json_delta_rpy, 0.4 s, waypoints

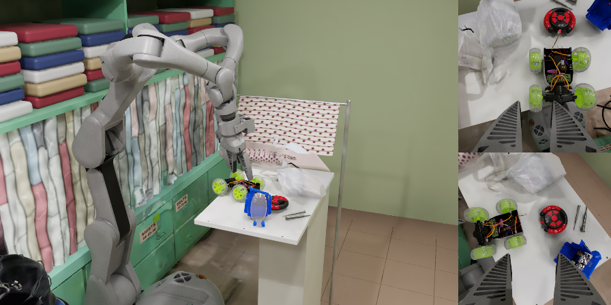R 458 -100 150, 15 22 -97, 83 -56 0, 88. L 354 118 102, 25 -8 -96, -32 -95 0, 61. Camera 962 -1676 839, -31 89 -34, 94 33 0

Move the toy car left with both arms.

{"right": {"position": {"x": -27.8, "y": 39.8, "z": -36.2}, "rotation": {"roll": -2.0, "pitch": 1.7, "yaw": 12.0}, "grip": 0.74}, "left": {"grip": 0.50}}
